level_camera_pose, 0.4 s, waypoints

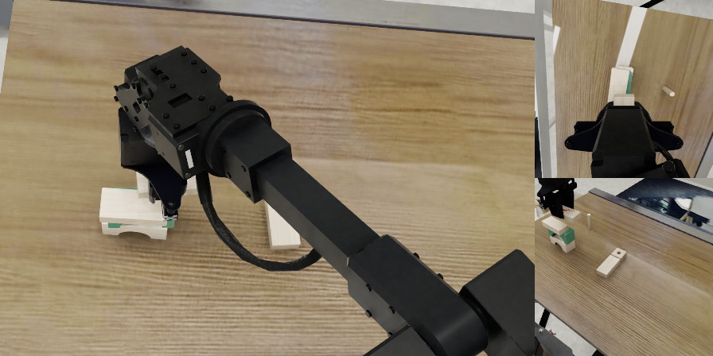R 6 599 274, -1 100 3, -15 -3 99, 27. Camera 710, 14 90 42, 99 -15 0
R502650318499600503485497599027

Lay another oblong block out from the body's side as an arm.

R532657323500600501484499599019
